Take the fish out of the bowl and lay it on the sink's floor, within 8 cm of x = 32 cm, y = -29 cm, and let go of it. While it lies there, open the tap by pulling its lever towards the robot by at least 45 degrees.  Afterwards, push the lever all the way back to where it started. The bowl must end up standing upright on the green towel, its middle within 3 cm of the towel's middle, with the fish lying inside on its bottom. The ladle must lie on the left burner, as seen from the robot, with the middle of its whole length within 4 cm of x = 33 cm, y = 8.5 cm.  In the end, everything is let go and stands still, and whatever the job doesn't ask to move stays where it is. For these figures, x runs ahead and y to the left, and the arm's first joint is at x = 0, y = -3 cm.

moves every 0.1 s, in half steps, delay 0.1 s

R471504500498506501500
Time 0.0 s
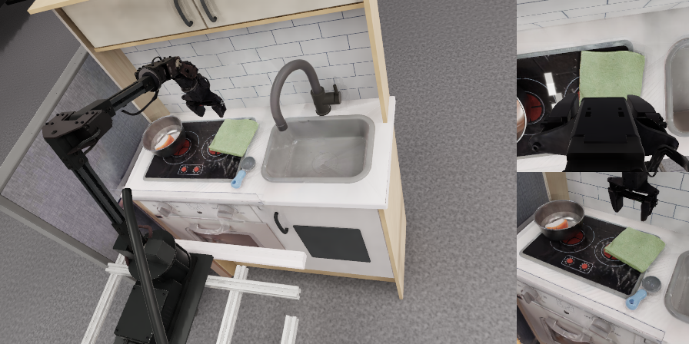C550 R412650415506599510407502535052

R447502506498514501500
R405506513495518503500
R376510521495522505500
R362510521494524507500
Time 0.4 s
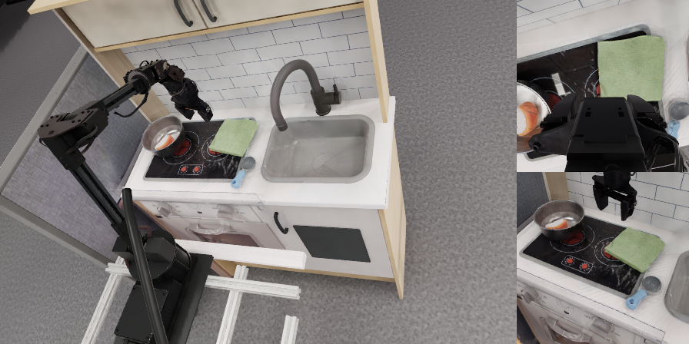C550 R400651416504600506413501549052

R362512519494524507500
R380512519496522507500
R395512517496520507500
R431522513499512504500
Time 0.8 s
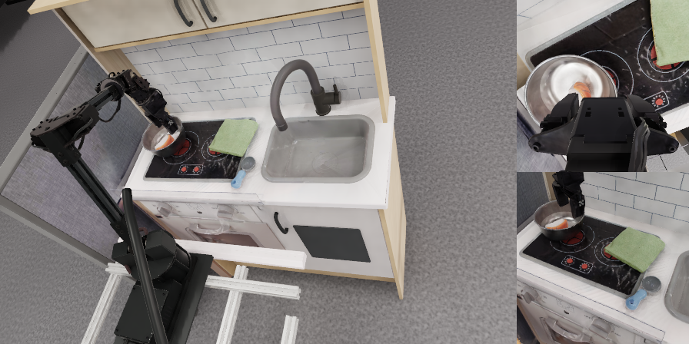C550 R376655418501600499424502565052

R459530507
R482520506
R492504506
R496498509
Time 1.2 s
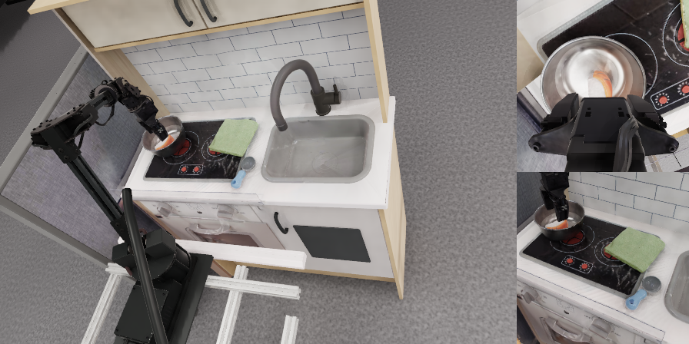C550 R369659418501600497426502567052

R498498510
R498498508
R496498507
R497498505
R499498504
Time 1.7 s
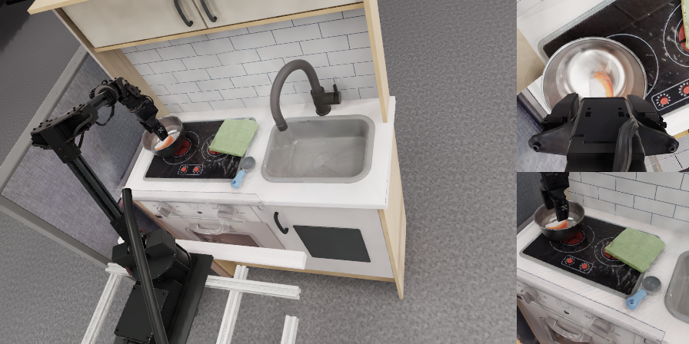C550 R369659418501600498426502567052

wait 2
R500516502502482500500
R497532503501464502500
R498542501500472500500
R501548496498488500500
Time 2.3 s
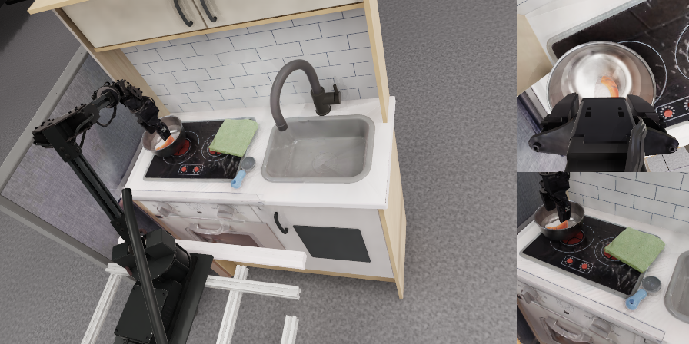C550 R369662420499600501418499558052

R501540496
R503534497
R501520496498498500460
R501508496498498500460
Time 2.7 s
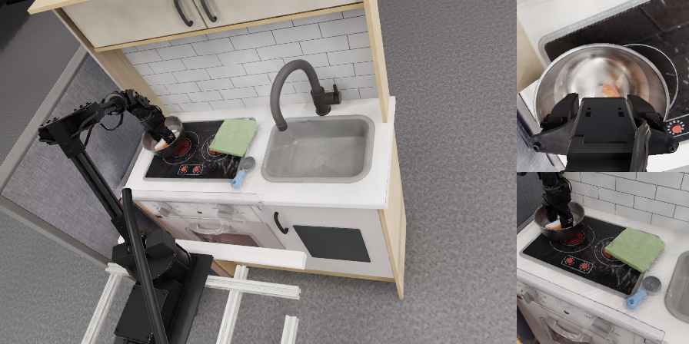C550 R369669420500600501417499555045

R500500498498498500462
R500500498498498500469
R500502498498498500469
R500502498500498500469
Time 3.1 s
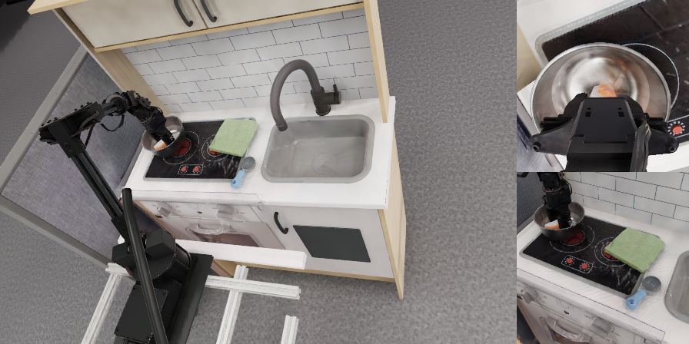C550 R369670420500600500417499555032

hold
hold
hold
hold
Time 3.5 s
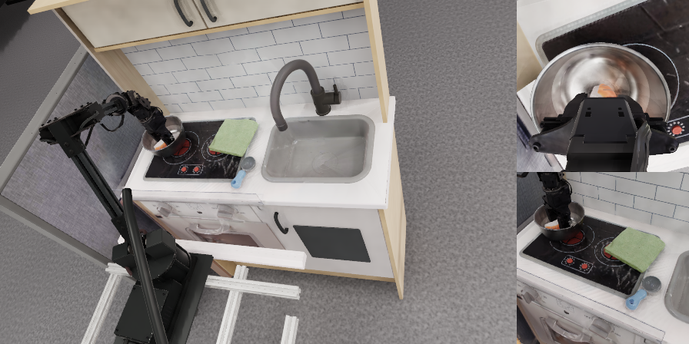C550 R369670420500600500416499555032

R505468503
R511438507502502500490
R519414505
R527392508506504499490
R555422486506504499490
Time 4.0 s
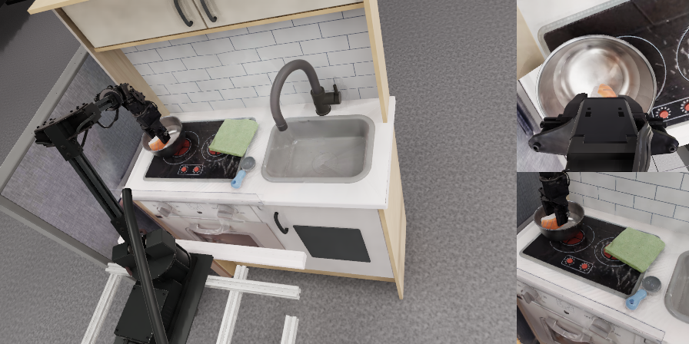C550 R369661418500600496415502553032

R584460466506504499490
R612488444504508499490
R622502436504508501490
R629504431502508499490
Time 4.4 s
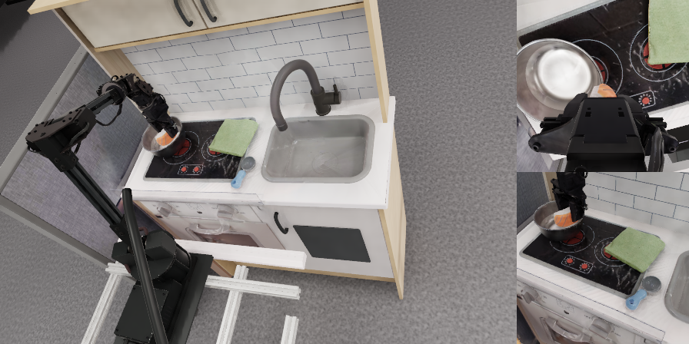C550 R384654411499600498415501552032

R629502431502510499490
R627504429502510499490
R627504429504510499490
R628508425502510499490
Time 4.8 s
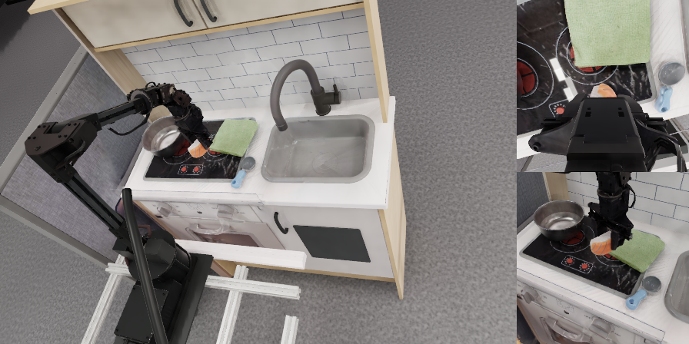C550 R410657395499600498414500551032

R624510424500510498490
R626508427500510498490
R630506427502512499490
R634506428500514498490
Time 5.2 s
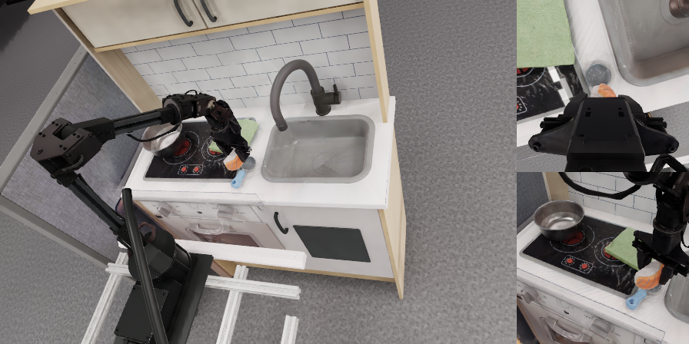C550 R429658383498600499414499551032

R634508435500516500490
R634506461498528500490
R637506485498542500490
R626518533500544498490
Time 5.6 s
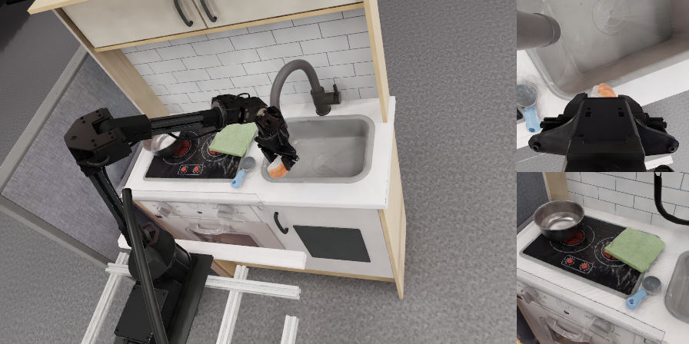C550 R455660376498600499421499561032

R608530566500544500490
R582550570498536501490
R569564565498532501490
R537576544500516500490
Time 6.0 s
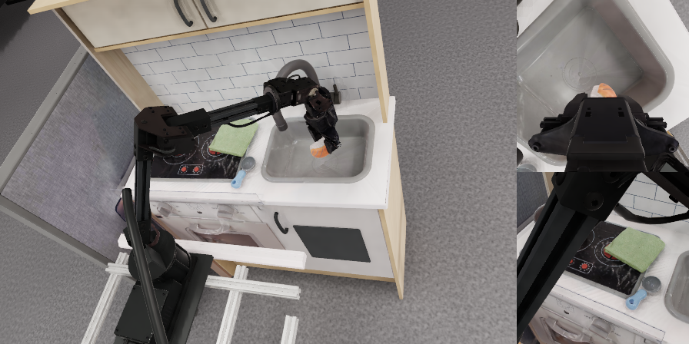C550 R477668388498600500445499584032

R516584520
R505570503
R500558498
R500542500
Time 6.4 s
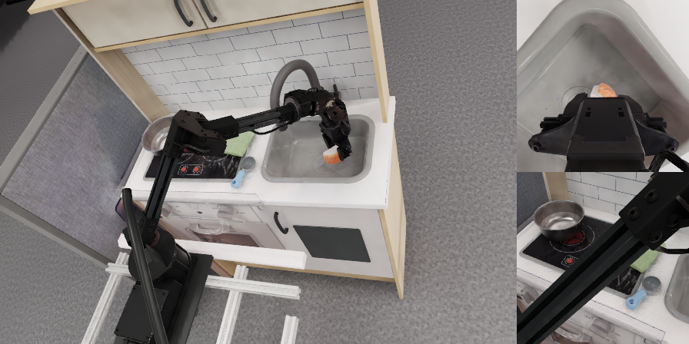C550 R479681391498600500445499584032

R502530500
R502518500500502500521
R502506500500502500521
R504498501500502498517
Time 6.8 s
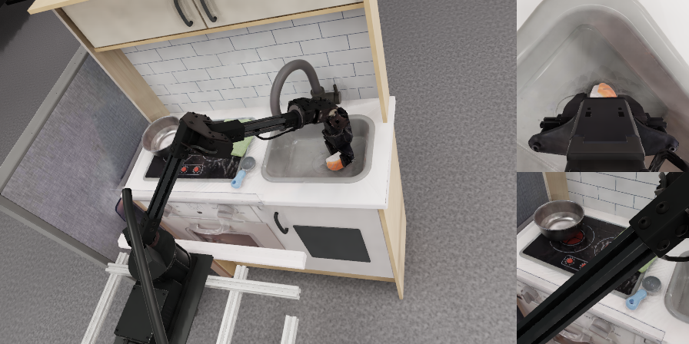C550 R479687391499600500445499584041

hold
R502496500
R504494501
R502496500
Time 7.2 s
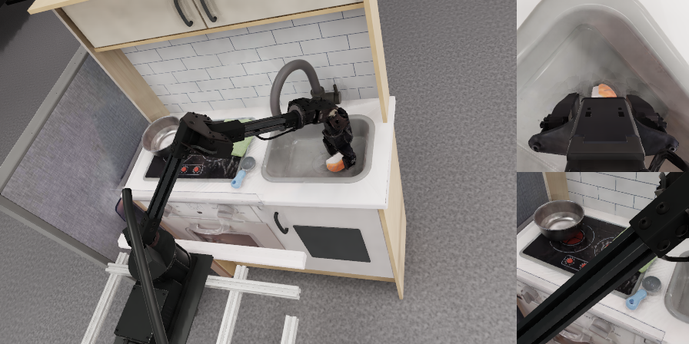C550 R479687391499600500446499584050

hold
hold
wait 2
R502472499
R502444499
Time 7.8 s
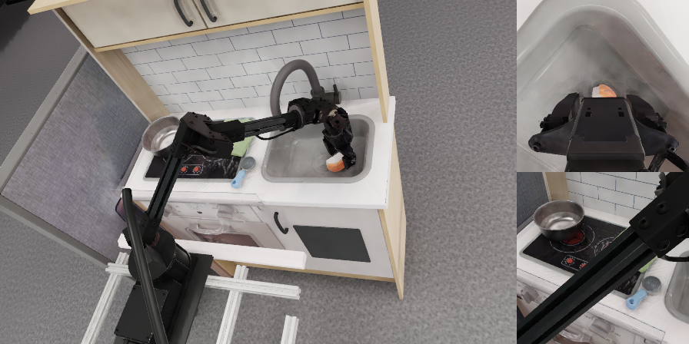C550 R479687391499600500446499584050

R504422499514518501500
R510410500530534505500
R512410503540542505500
R514418501544546506500
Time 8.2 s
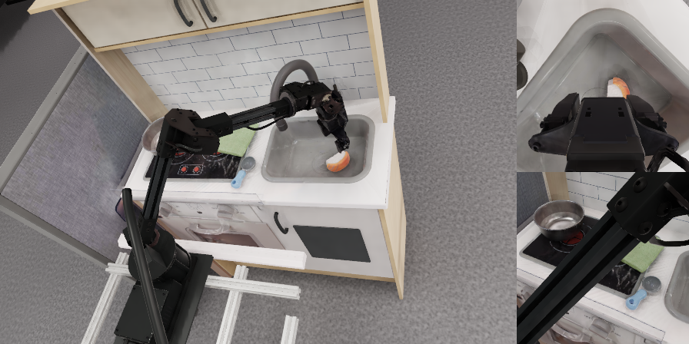C550 R478673395498599514457487589050

R517424508546550507500
R514424518546550505500
R506438545546546507500
R503452566546542507500
